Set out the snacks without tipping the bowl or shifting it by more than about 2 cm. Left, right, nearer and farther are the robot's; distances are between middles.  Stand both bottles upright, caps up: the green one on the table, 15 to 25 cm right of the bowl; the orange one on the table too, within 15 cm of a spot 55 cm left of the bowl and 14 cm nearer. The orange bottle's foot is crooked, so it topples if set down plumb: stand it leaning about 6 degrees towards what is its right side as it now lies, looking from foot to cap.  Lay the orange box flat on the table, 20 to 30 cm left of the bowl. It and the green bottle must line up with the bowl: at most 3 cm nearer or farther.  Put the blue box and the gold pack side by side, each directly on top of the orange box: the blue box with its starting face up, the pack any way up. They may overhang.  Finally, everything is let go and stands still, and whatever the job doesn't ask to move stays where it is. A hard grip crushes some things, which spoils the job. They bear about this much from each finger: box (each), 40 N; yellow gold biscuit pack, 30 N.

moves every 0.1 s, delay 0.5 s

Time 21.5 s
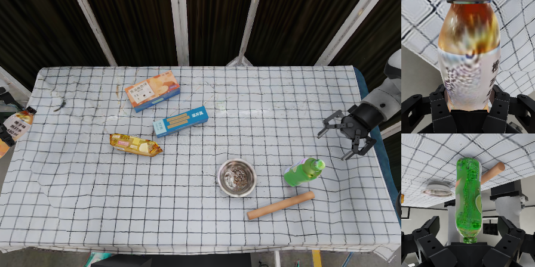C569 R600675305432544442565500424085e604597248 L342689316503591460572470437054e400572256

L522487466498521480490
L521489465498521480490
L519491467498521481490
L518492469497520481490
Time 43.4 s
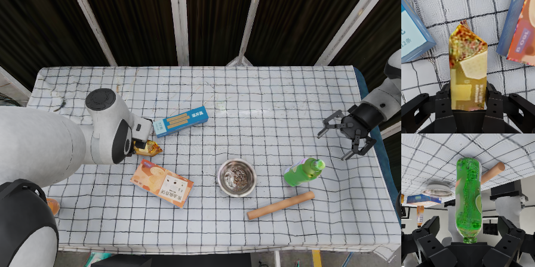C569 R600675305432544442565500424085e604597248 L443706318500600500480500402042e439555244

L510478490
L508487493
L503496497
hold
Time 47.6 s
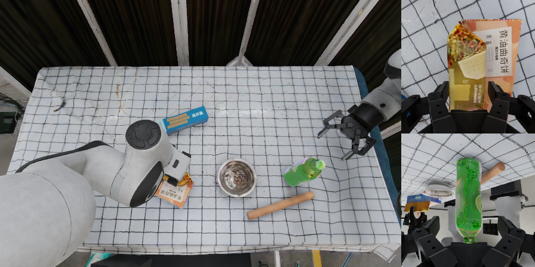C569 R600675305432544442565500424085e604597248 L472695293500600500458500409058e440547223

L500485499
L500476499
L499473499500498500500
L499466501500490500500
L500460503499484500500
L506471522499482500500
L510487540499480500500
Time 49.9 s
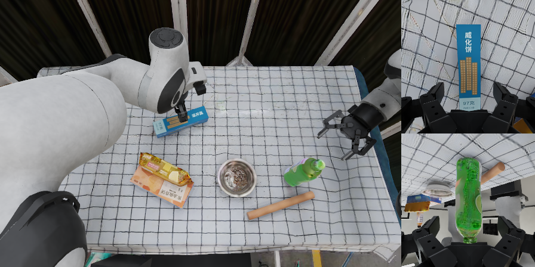C569 R600675305432544442565500424085e604597248 L483682342500600500534500406072e446558247

L500536500
L500543500
L500537501
L500528501
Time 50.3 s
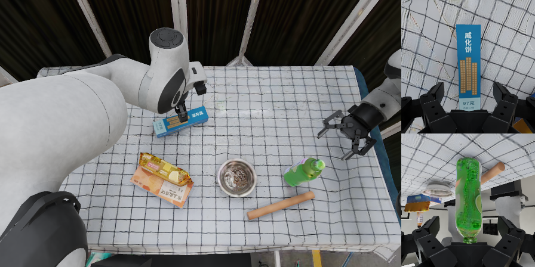C569 R600675305432544442565500424085e604597248 L483683342500600500534500406072e447559248

L500517502
L500514502
L500508502500500501473
L500502501500500501473
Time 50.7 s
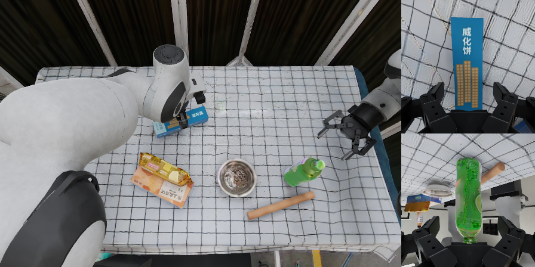C569 R600675305432544442565500424085e604597248 L482699341501600500535499406072e449564254

L500498501500500501477
L500499500500500500486
L499500500500500500495
hold
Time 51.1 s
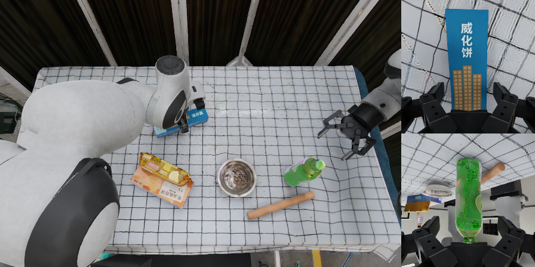C569 R600675305432544442565500424085e604597248 L482706342500600500534499406069e450568257

hold
hold
hold
L500492500
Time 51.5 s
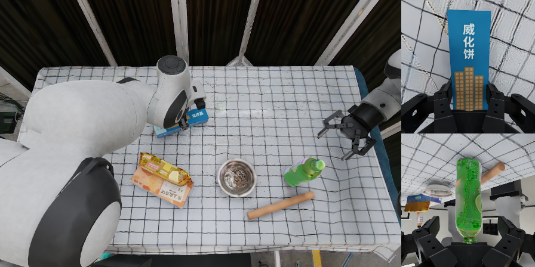C569 R600675305432544442565500424085e604597248 L483705342500600500535500406046e450568257

L500484500
L500463499
L501448497
L499448490
L497458484
L497477485
L498485489
L501493495
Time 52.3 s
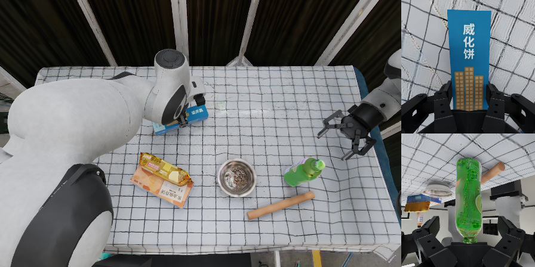C569 R600675305432544442565500424085e604597248 L482696342500600500535500406046e449564254

L502497497
L502498500
L502498500
L502498500
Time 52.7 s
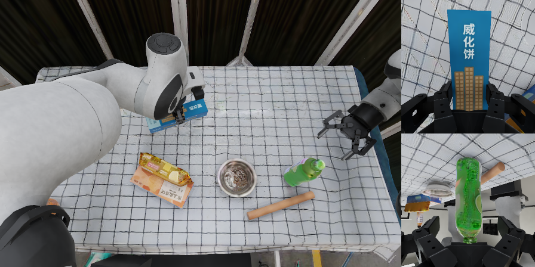C569 R600675305432544442565500424085e604597248 L481681338500600500534500406046e445556244

L502498500
L501498500
hold
hold
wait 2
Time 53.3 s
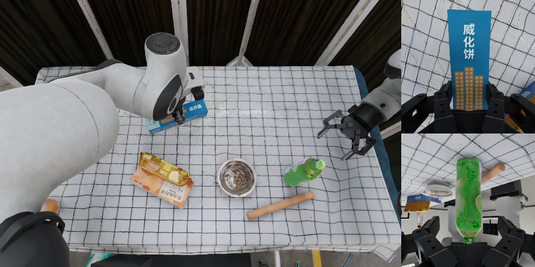C569 R600675305432544442565500424085e604597248 L481680337500600500535500406046e445555242

hold
L498498491500503500500
L496497483500506500500
L490492462500513500500
L486489449501519500500
L482488438501521500500
L483488437501522499500
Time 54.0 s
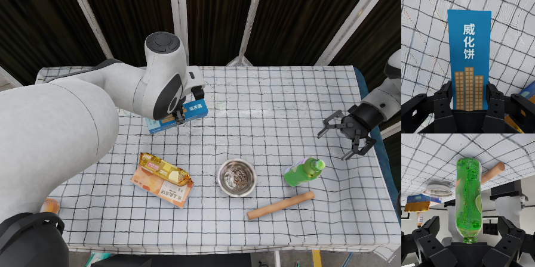C569 R600675305432544442565500424085e604597248 L481680336500600500534500406046e445555241

L484488438501523499500
L484487438501523499500
L483488439501522500500
L485490440500522500500
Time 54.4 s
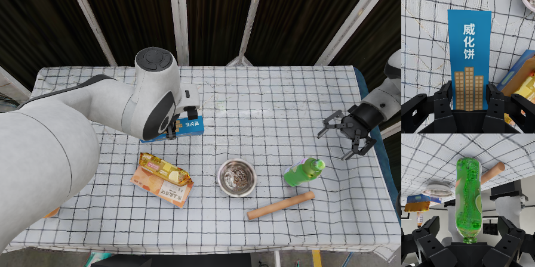C569 R600675305432544442565500424085e604597248 L477676320499600499512499401046e441549229

L489504456500516500500
L492516470500510499500
L496531489500504499500
L500535497
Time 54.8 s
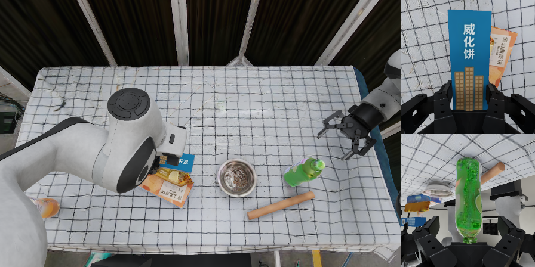C569 R600675305432544442565500424085e604597248 L470671294500600500478500403046e433544203

L502534502
L502530502
L501523502
L500520501
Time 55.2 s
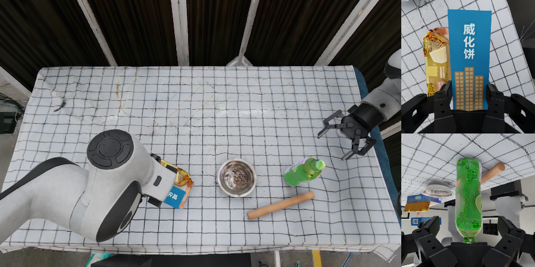C569 R600675305432544442565500424085e604597248 L465674277500600500458499409046e428545188

L500515501
L500511501
L500505501
hold
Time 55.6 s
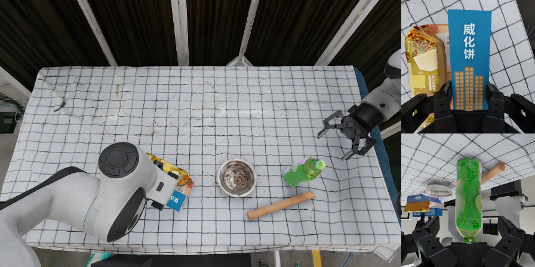C569 R600675305432544442565500424085e604597248 L465687277500600499458499409046e432544200

hold
hold
hold
hold
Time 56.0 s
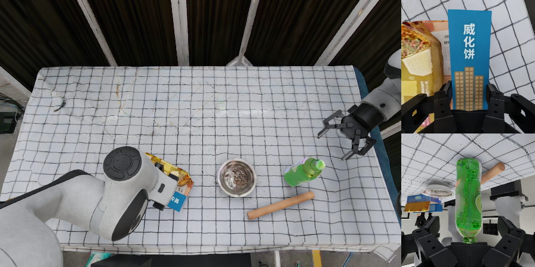C569 R600675305432544442565500424085e604597248 L465692277500600499458500409046e435544207

L500500500500500500508
L500499500500500500508
L500499500500500500506
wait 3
L500492499
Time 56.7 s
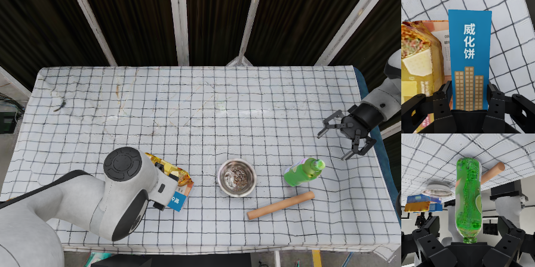C569 R600675305432544442565500424085e604597248 L465692277500600500458500409054e435544207

L500485499
L501476500
L501474499
L501462499
L501450499
L501446499500501500531
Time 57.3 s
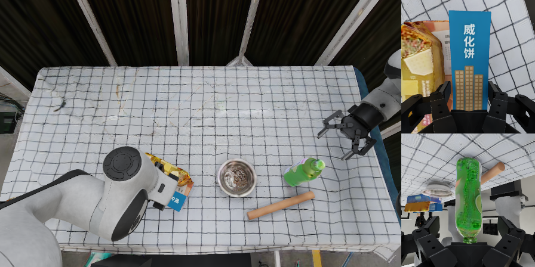C569 R600675305432544442565500424085e604597248 L465691277500600500458500409054e434544205

L500451498499501500531
L500470499499500500528
L501481500499500500520
L501494499499500500511
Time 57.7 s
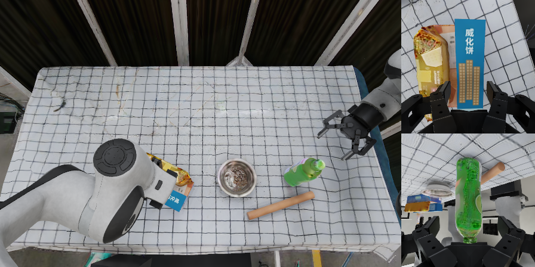C569 R600675305432544442565500424085e604597248 L465674278500600501458501409054e429545189

L501498499
hold
hold
hold
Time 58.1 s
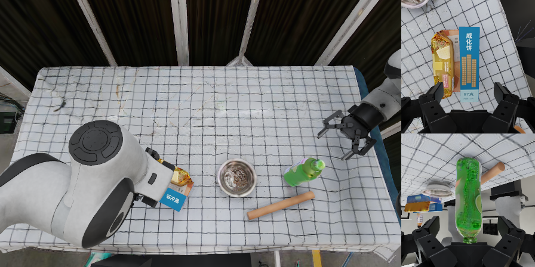C569 R600675305432544442565500424085e604597248 L465660277500600500458500409078e425549176

hold
hold
hold
hold
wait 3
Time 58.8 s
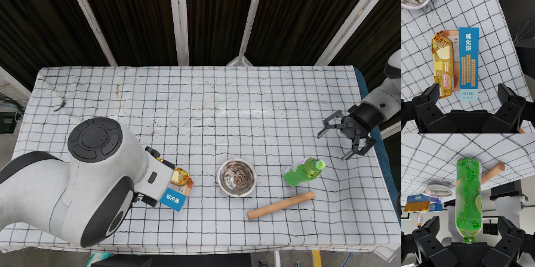C569 R600675305432544442565500424085e604597248 L465659277500600500458500409085e425549175

hold
hold
hold
hold
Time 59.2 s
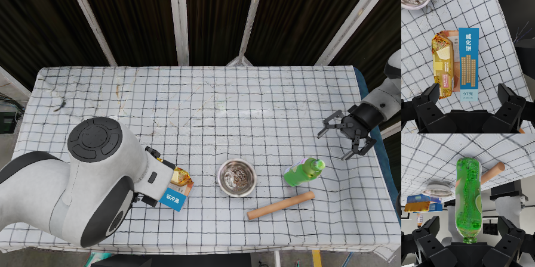C569 R600675305432544442565500424085e604597248 L465659277500600500458500409085e425549175

done
